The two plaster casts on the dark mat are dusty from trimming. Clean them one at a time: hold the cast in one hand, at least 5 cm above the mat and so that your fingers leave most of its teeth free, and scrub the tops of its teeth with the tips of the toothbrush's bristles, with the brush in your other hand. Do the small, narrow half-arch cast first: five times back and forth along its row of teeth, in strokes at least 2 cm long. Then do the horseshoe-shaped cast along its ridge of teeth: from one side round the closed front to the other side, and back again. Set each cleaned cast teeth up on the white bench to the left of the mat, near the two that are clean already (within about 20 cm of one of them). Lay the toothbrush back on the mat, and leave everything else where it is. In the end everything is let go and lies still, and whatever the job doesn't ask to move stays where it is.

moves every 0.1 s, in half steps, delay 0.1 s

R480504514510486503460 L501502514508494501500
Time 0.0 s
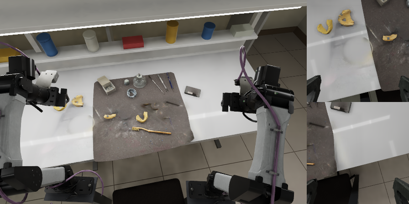C558 R581651344503587549600502492090 L405655352504590543600499494090

R463508526519472506460 L501506530516488504500
R426528533529450511471 L514522544526482503500
R398540534537432514492 L525528553536476504500
R376552529541420516500 L542542557544472503500
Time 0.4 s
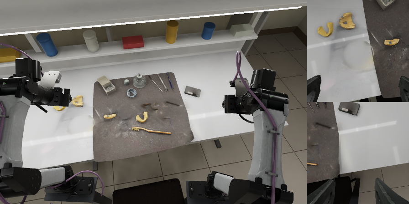C558 R574657346490583554599506509043 L408661355501588547600501498090

R368558529545414517500 L552548564550468501500
R366562528547412517500 L558558564553466497500
R366562528547412517500 L560560564553466495500
R369560527549412517500 L562556565553466493500
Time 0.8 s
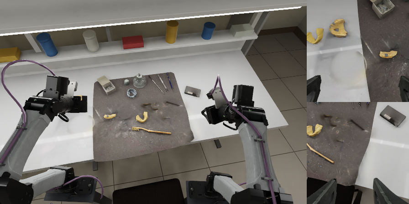C558 R555673348460574554587511549043 L419677360495581559600503505090

R369558527550412519500 L564552563553468491500
R369564523548412519500 L564550563551468489500
R369568519546412521500 L564558559547470489500
R372572515544414521500 L563560555543472488500
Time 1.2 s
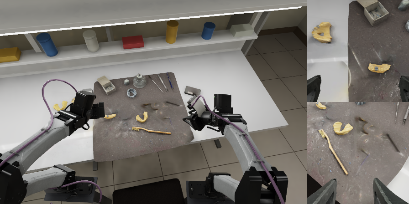C558 R536689350434563541558507581043 L432693365490571570599501513090

R374574511544416523500 L563562551541476488500
R383578506536426520500 L552560544533482491500
R391582503528436519500 L544562539525486493500
R420570494513458511500 L521552526514490497500
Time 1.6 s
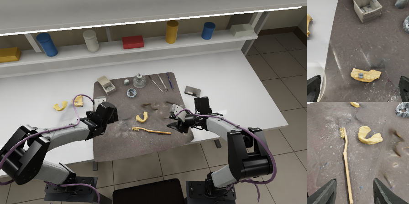C558 R518707351419555519524502597043 L441709368486564575598500518090

R447556490501476508500 L504548517504494502500
R470516499503488506500 L495526508
R482496502503492508500 L495510506
R488488503503494506500 L496500504
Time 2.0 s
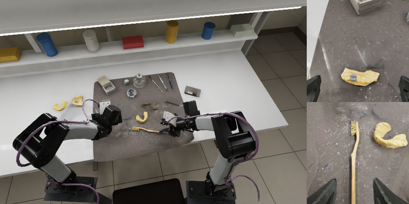C558 R513715349417555512515502599043 L443715370485564575598501519090

R490490499501494506500 L494500501
R490492497499494506500 L492500501
R492494495499494506500 L492502501
R492494495497496506500 L492502499
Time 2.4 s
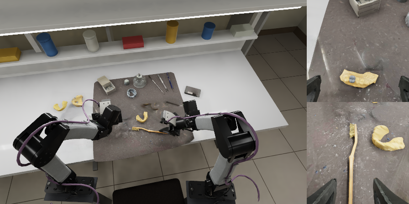C558 R512714350416553512514500599043 L443714371485563576598500519090

R495498493 L494504497
R497500494 L496502498
R498500496
hold
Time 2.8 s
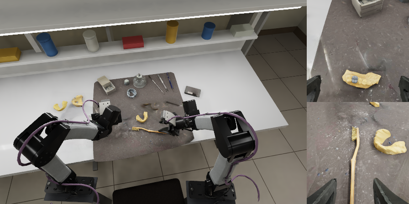C558 R512713350415552510513501599043 L442715370483563576598501520090

hold
hold
R487510509506502501500 L506506519507500495500
R474518519516504504500 L510512539513500493500
R469542513514504503500 L510536541511500493500
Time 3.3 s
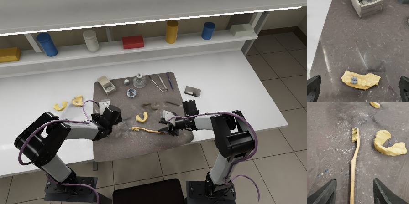C558 R509714350414550510512499599043 L443716372484562577598500521090

R476562504510504501500 L508546539511500495500
R492566495500504496500 L505544525504502498500
R503558492495504493500 L503540510500504502500
R506532497499506494500 L503518506
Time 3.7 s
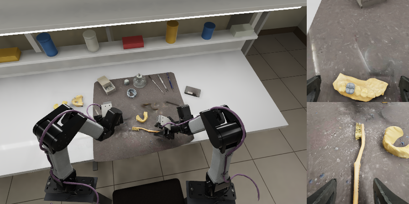C558 R506724348414550508510500600043 L442726374482562576597501522090

R508518501500506496500 L503506506
R508510501502506496500 L502500504
R508510503500506496500
R508510499500504496500
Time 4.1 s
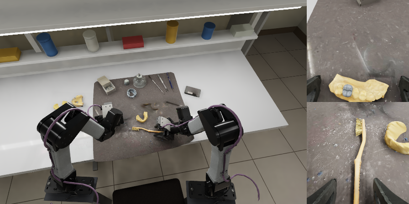C558 R506725348414550509510500599043 L442727375483561577597500522090

R508512499499504494500
R508510499498504496500
R506508501
R504506500 L502502500
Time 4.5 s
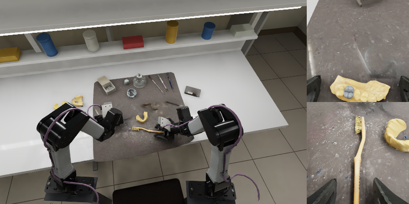C558 R507726348415551510511500599043 L442727375483561577598501521090

hold
hold
hold
hold
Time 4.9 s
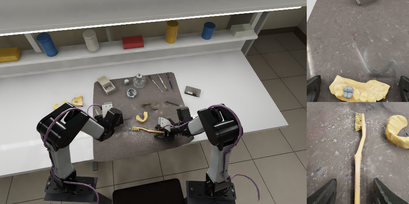C558 R507726348415552510512500599043 L442727375483562577598501521090

R498498500500500500460 L502500500500498500460
R498498500500500500460 L502500500500498500460
R500498500500500500480 L500500500500498500460
R500498502500500500495 L500500500500498500460
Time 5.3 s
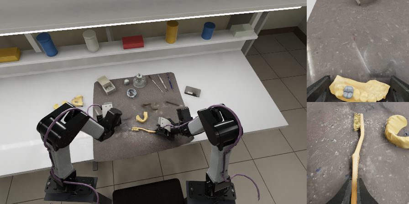C558 R507726348415552510512501599006 L442727375483562577598501521068

R500498500502500500495 L502500500500500500460
R500498500502500500495 L500500500500500500460
R503488494496500498495 L499494492494502501490
R505478488492500495495 L498486484487504505490
R506442499509500495495 L518456480484524502490
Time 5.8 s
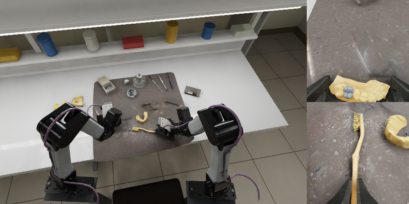C558 R507726347415552510512502599006 L442727374483563576598502521068

R507408515527498495495 L540426480482542496490
R506390537559496496495 L568410485491568487490
R509394547579496496495 L584416487494586483490
R512414543585494493495 L581436478491592485490
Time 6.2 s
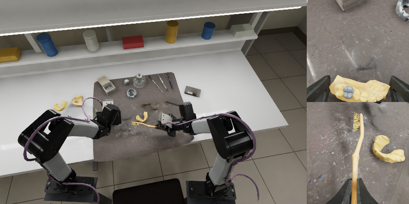C558 R508711352416550520512480597006 L449715373504567574600497497068

R514422540587494493495 L576452464489594489490
R512416541589494493495 L573448459491594487490
R512408543593494496495 L574436461494594483490
R513402546595496496495 L574424465496592481490
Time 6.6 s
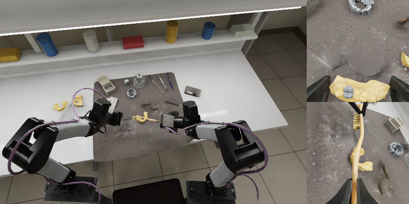C558 R509702355416542535508446584006 L456711368535572560591490460068

R516398544597496496495 L574418465498592480490
R514396540597496496495 L569420459498592480490
R514392538599496496495 L563422456496590479490
R515390534599496498495 L559426456496588479490
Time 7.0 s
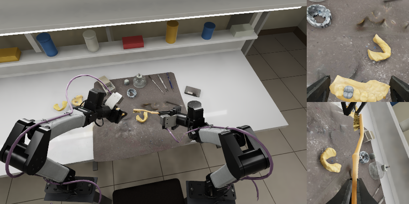C558 R511691360416527546504417556006 L464700367560569540568482429068

R515388532599496498495 L555434455494586481490
R505396527595492498495 L548442461494578483490
R496410522589486497495 L543444468495570485490
R458448520564476499495 L533452487501550488490
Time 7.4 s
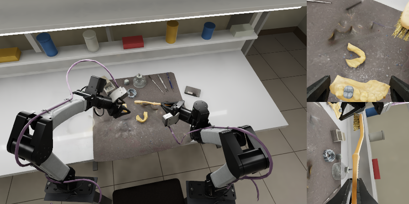C558 R512680364414508551502402519006 L472692366573567514538478410068

R427468525546466503495 L524460504507532491490
R423476526530470503495 L514472499505520490490
R434484519518478502496 L511478495503512490490
R465480508514488501496 L507480491503510490490
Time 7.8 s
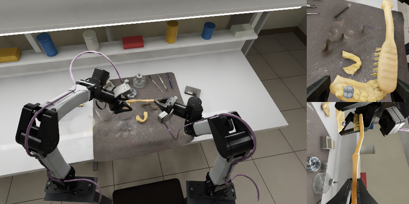C558 R502681369408502539500400507006 L474689368575566507528479406068

R485480507512494501495 L507478493503508490490
R493484505510498501496 L507478493503508490490
R495486506510498501496 L507478493501508490490
R497486506510500501496 L507480495501506492490
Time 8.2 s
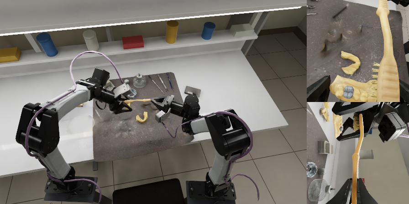C558 R501680369407502538501400506006 L474689367576565506526479406068

R495486506510500501496 L506482499503504494490
R497484506508500501496 L504488500
R498488504506500501496 L502492500
R498494502 L500494500
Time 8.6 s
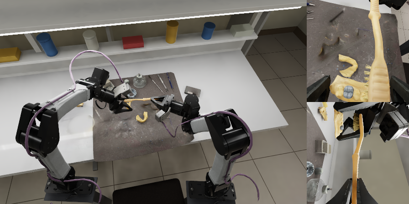C558 R501678370407500537501400502006 L475687367577563505523478405068

L500496502
L500496502
L500496502
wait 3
R503514490494500499496
R504528480490500497496
R505540472486500497496
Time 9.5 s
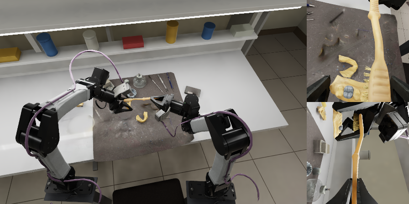C558 R500679369407500537501400502006 L475687367577563505523479405068

R507548467484498494496
R502534496490500497496 L500498500500498500490
R499520526
R497518552498504500496 L500498500506504501490
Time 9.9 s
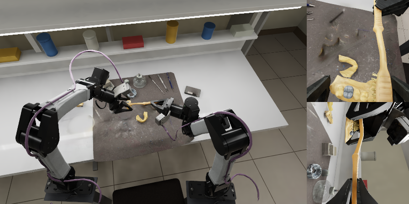C558 R500683367407503536499400506006 L475687367577563505523479405068

R497520566498506500496 L500498500512508499490
R503516547 L500498500522518500490
R511510529498506500496 L500500500532526501490
R516508486494504497496 L502500500526522501490
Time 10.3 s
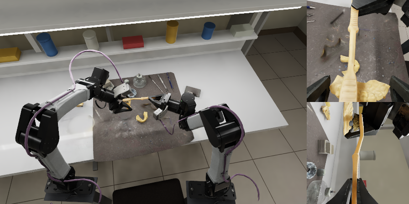C558 R498683374407501536500400504006 L475687367577564505518486403068

R515506453492500497496 L500500498518514500490
R516508425488498497496 L502498500492494497490
R515508409486496497496 L502498500470478495490
R505512466490498497496 L502498500470476495490
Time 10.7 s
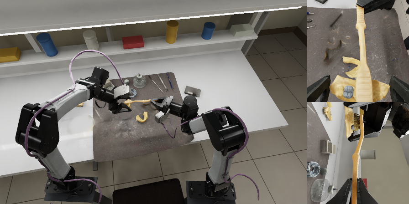C558 R501683367407503537500400506006 L475687367577564505517488402068

R497518526494502497496 L502498500476480496490
R495518566498504500496 L502498500492494497490
R496518578500506500496 L502500500506506499490
R505514551 L502500500520518500490
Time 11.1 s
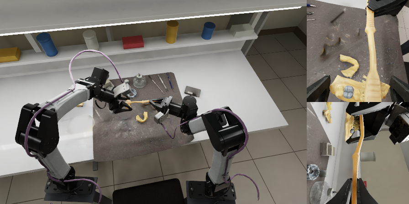C558 R498683372407501536500400504006 L475687367577564506523481405068

R513508529496506500496 L502500498530526499490
R516506486492504497496 L502500498526522499490
R513506453490500497496 L502498498516516498490
R514506423488498497496 L502500498492494497490
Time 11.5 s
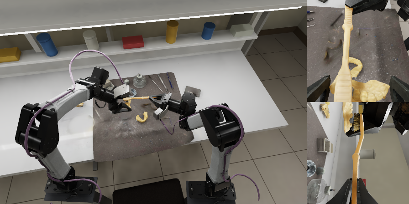C558 R500683373407501538500400504006 L475687367577564506514492401068

R513508409488496495496 L502498498470478495490
R505512466492498497496 L504498500468476495490
R497516526494502497496 L504498500474480495490
R495518566498504500496 L504498500492494495490
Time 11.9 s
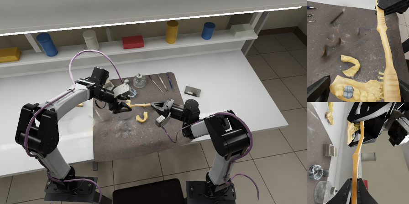C558 R500683366407502536500400506006 L474687367576564505522481404068

R494516576498504500496 L504498500506506497490
R505512553 L504498500520518498490
R513508529496506500496 L504498498530526499490
R514506483494502497496 L504498498526522499490
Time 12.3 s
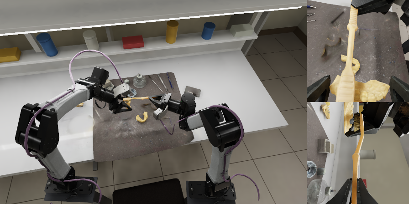C558 R499683375407501537500400504006 L474687367577564506519486403068

R511506449492500497496 L502498498518516498490
R514506421488498497496 L504500498492496497490
R514508407488496495496 L504498498470478495490
R503510466492498497496 L504498500468476495490
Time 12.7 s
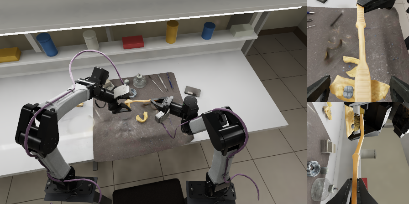C558 R501684366407503537500400506006 L474687367576564505517488402068

R497516528 L504498500475480493490
R495516568498504500496 L504498500492494495490
R494516576498504500496 L504498500506506497490
R505512551 L504498498520518498490
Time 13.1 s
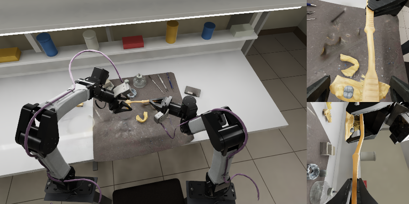C558 R498684372407501536500400504006 L474687367577564506523481405068

R511508529496504500495 L504500498530526499490
R514506483494502497496 L504500498526522499490
R513508449490500497496 L504500498518516498490
R514508421488498497495 L502500496492496497490
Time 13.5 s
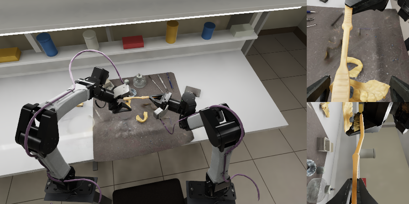C558 R500683373407501538500400504006 L474687367577564506515491402068

R514508407488496495496 L502500498470478495490
R503512466492498497496 L504500498468478495490
R497516528 L504498498475482493490
R495516568498504500496 L504498498492496495490
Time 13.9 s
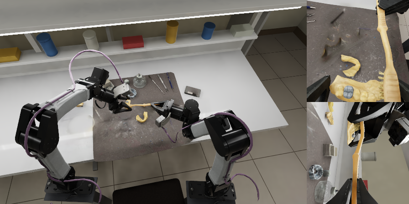C558 R501683365407503536499400506006 L474687367576564506522483404068

R496516576498504500496 L504498498506506497490
R507512551498506500496 L504500498520518498490
R513508529496506500496 L504500498530526499490
R514506483494502497496 L502500498524522498490
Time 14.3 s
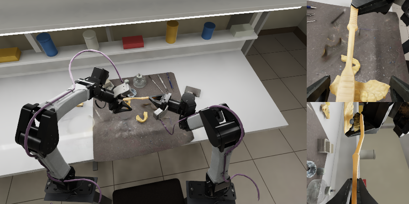C558 R499683375407501537500400504006 L474687367577564506519487403068

R511506451490500497496 L502500498516516498490
R514508423488498497496 L502500498490496497490
R514508407486496495496 L504500498470478495490
R503512466490498497496 L504500500468476495490
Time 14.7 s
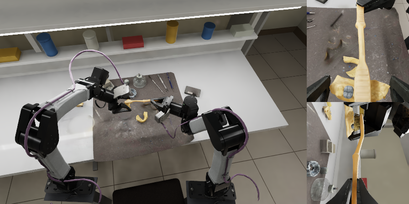C558 R501683367407503537500400506006 L474687367576564505517488402068

R497518526494500497496 L504500500474480495490
R495518568498504500496 L504500500488492495490
R496516578500504500496 L504498500500502496490
R506514543 L504498500
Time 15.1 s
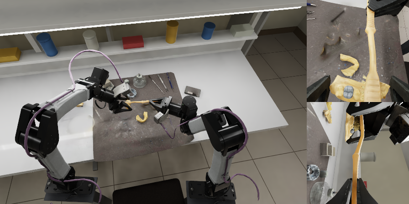C558 R498683372407501536500400504006 L474687367576564506524480405068

R513510513494504497496 L504500498
R511510495494502497496
R511510495494502497496
R511510495494502497496
R511510495494502497496
R511510495494502497495
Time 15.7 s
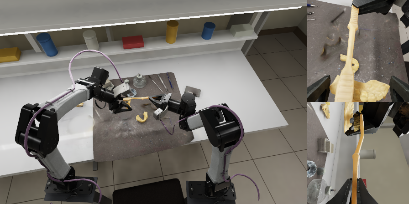C558 R499684374407501537500400504006 L474687367577564506523481405068

R511510495494502497496
R509510495494502497496
R506512497492502497496
R504512498492502497496
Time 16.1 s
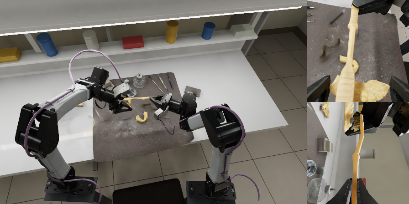C558 R500683374407501537500400504006 L475686367578563505522481404068

R502512498494502497496
R502512498
R502512500
R500510500
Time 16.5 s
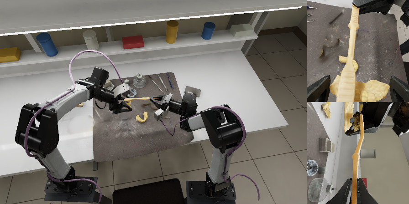C558 R500684373407502537500400505006 L475687366578563505521481404068

R500510500
R500510500
R500510500
R500508500
R500508500
R500506500
R500506500
R500504500
R500504500
R500504500
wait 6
R500486504504500502496
R497468508508500503496
R527454493510506503496
R559442478512512505496
R590442463508520503496 L484504498504502500490
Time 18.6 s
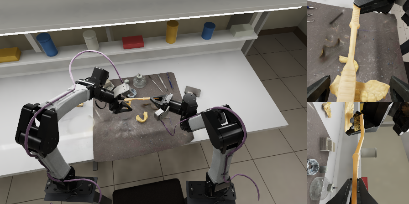C558 R503684372409504540499400507006 L475687367578563505521481404068

R603442460508522505496 L468510495506506501490
R602438464508524505495 L433528489508508501490
R601436472507524507495 L406546478508510503490
R603442478507524507495 L381564468508508505490
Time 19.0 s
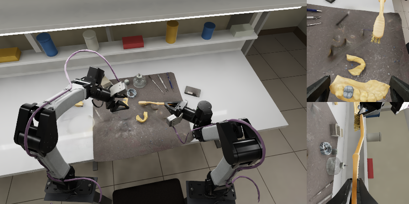C558 R522684365417510554498401515006 L466689370579561509521488403068

R602448482506524505495 L371564463508510505490
R580444486512518505495 L369564462508510505490
R559434490518514504496 L369562462508512505490
R527436495522504504496 L374572459504512504490
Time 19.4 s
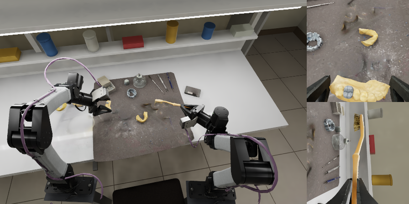C558 R538683363427512567501402519006 L443696371576562518524498403068

R508440499522498504496 L376584453498512504490
R496444500522494504496 L378582453496512504490
R492442501522492502495 L380576459498510502490
R494442501522494502496 L394580473500508502490
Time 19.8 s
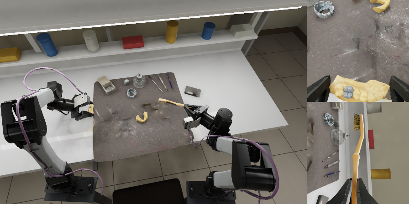C558 R540683362428512568501402519006 L419708371574563522525504403068

R494442501522494502495 L410590481500506502490
R496442504522494502496 L452590477494506499490
R495448506520496502496 L480584476488504499490
R499460508516498502496 L505564470484504496490
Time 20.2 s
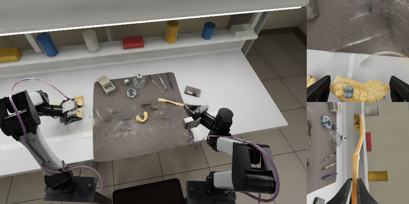C558 R539679362426509567502401515006 L405721372573563527527509404068

R499472506512500501496 L516552465480504496490
R500486504506500501496 L518540462479504494490
R500494502 L520530460479504494490
L520524458479504494490
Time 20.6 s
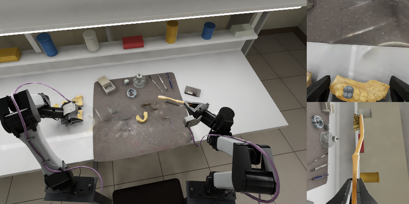C558 R539676362426505567502400510006 L404725372573563527527510404068

L520518460479504494490
L520518458479504494490
L520518458477502494490
L520516460479502494490
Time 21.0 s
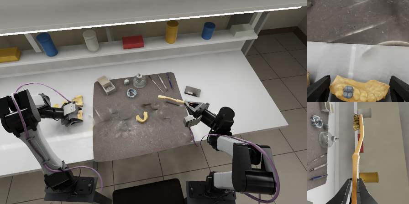C558 R539675362426505567502400510006 L405726371574563525526508404068

L515510467482502496490
L510504479488502497490
L507500491494502499490
L504500496
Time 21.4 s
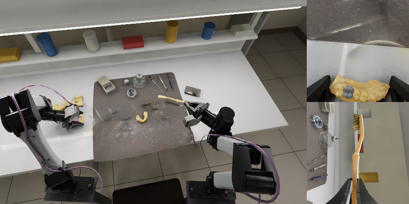C558 R539675362426505567502400509006 L406727367575563520526501403068

hold
hold
hold
hold
L498500502500500500522
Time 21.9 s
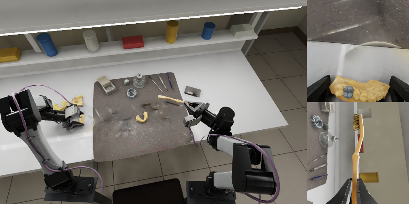C558 R539676362426505567502401510006 L407727367575563519525500403068

L498500502500500500522
L500500502500500500520
hold
L498498504
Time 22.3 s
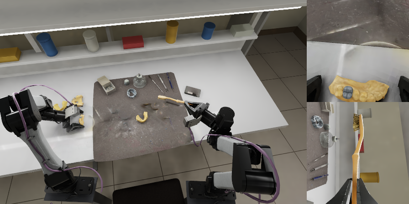C558 R539676362426505567502401510006 L407727367575563519525500403089

L498498504
L498498504
L500482500498498498500
L505466494494496495500
L508434505496488498500
L512404521502480500500
